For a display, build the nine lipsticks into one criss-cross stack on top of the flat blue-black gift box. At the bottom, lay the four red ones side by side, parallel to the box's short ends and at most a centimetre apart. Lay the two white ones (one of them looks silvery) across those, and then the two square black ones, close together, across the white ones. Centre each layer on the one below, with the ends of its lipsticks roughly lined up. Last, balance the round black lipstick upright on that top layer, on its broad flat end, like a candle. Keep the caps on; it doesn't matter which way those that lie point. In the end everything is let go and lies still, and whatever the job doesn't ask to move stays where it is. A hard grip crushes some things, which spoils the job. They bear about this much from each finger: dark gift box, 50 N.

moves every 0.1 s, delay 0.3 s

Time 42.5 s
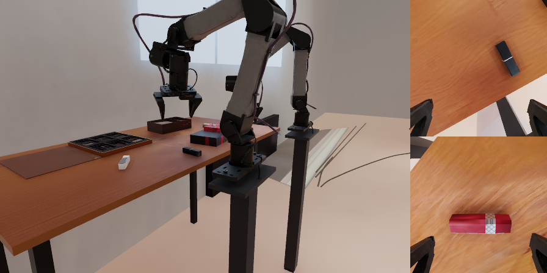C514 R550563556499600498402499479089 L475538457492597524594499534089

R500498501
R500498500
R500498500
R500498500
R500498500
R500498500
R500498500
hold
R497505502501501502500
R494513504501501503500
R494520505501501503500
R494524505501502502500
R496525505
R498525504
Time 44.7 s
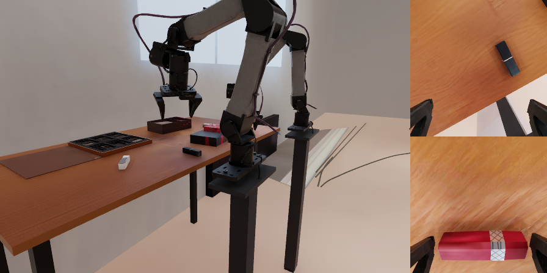C514 R550572557497600499402497481083 L475538457492597524594499534089

R500506501500500498493
R500506501500500498493
R500494501
R500482501
R495467496500503498490
R488455491500505500490
R472453473500513500490
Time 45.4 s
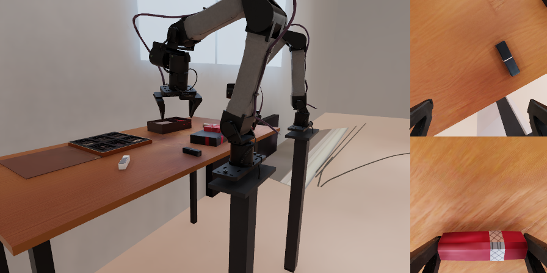C514 R550572557498600499402498481074 L475538457492597524594499534089

R461458456500520499490
R453470442499527497490
R452481440498533495490
R452489441498537494490
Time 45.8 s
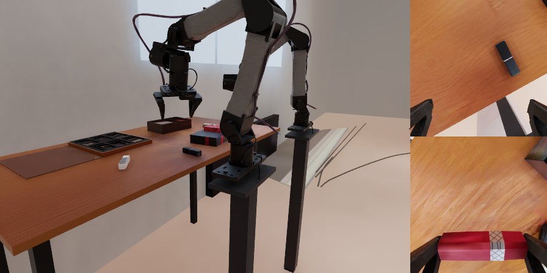C514 R542560553495600499401495485074 L475538457492597524594499534089

R450490442499539495504
R453493445499538496500
R457496448499536496490
R469503459500530496490
